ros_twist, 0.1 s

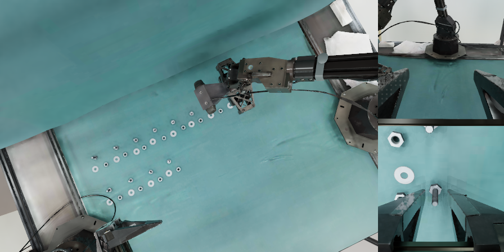R 246 -121 25, 1 0 -100, 100 1 1, 21. L 8 183 307, 3 -100 3, -100 -3 1, 62. Camera 136 75 760, 10 -5 -99, -42 -91 0

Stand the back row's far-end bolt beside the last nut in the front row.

right_twist: {linear: {x: -0.003, y: 0.003, z: 0.002}, angular: {x: 0.00, y: 0.00, z: 0.00}}
right_gripper: {position: 0.018}
left_twist: {linear: {x: 0.000, y: 0.000, z: 0.000}, angular: {x: 0.00, y: 0.00, z: 0.00}}
left_gripper: {position: 0.062}
